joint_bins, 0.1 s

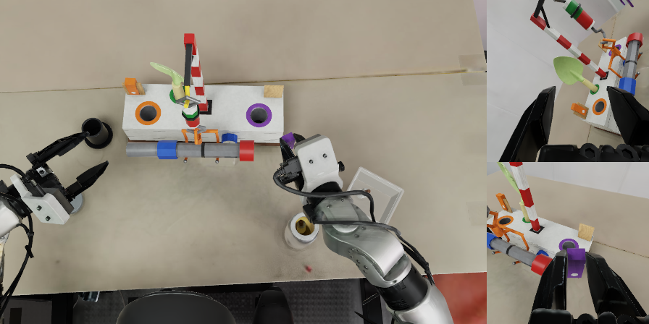R joints -25 -60 1 -34 81 47 -22, 337 -123 189, 85 38 -36, 41 -91 0, 17. L joints -7 63 12 -4 -25 -25 -48, 305 174 223, 64 -76 -10, -54 -36 -76, 53. Camera 79 -54 924, 29 0 -96, 1 -100 0

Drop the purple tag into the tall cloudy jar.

141 123 116 125 125 125 146 0 128 128 128 128 128 128 128 159
